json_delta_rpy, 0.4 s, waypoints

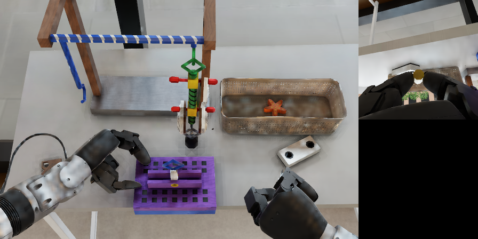R 282 -141 55, 74 -10 -66, 19 98 6, 10, tips -18 91 121, -16 109 113, -53 60 57. L 312 105 44, -16 -76 -64, 98 -20 0, 38, tips 4 58 128, 3 105 132, 42 40 58. Camera -3 -1 702, 55 5 -83, 6 -100 -2

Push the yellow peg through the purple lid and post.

{"right": {"position": {"x": -26.2, "y": 59.9, "z": 2.9}, "rotation": {"roll": -1.0, "pitch": -6.6, "yaw": 12.5}, "grip": 0.00, "thumb": {"thumb_x": 0.0, "thumb_y": -0.1, "thumb_z": 0.0}, "index": {"index_x": 0.0, "index_y": 0.1, "index_z": 0.0}, "middle": {"middle_x": 0.0, "middle_y": 0.0, "middle_z": -0.1}}, "left": {"position": {"x": -2.9, "y": -1.0, "z": -3.2}, "rotation": {"roll": 0.1, "pitch": 0.3, "yaw": -0.5}, "grip": 0.47, "thumb": {"thumb_x": -0.1, "thumb_y": 0.7, "thumb_z": -0.1}}}
